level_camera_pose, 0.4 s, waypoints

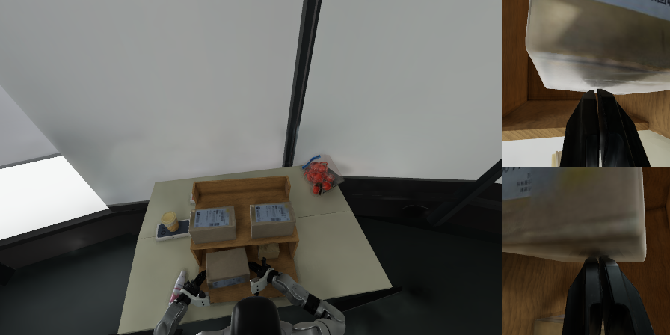R -22 933 335, -80 29 53, -7 -91 41, 0. L -204 932 298, 46 22 86, 3 97 -26, 0. Camera 1043, -1 71 70, 100 1 0
R495733334420529553493409541000 L449733325546522586503597474000

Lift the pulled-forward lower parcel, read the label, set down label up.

R491730331416525548495408539000 L454731323553518583502597477000
